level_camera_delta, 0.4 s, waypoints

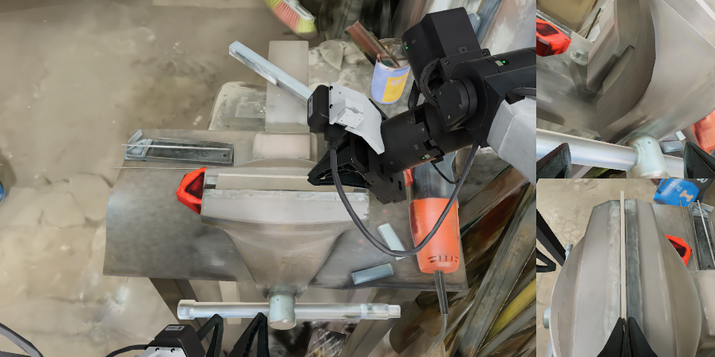R 60 501 328, -77 64 2, 4 2 100, 2. L -39 632 194, 29 11 95, 78 -60 -17, 70. Camera 716, 0 84 54, 100 0 0

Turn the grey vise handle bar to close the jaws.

R500500500500500500498 L469534509477490425503
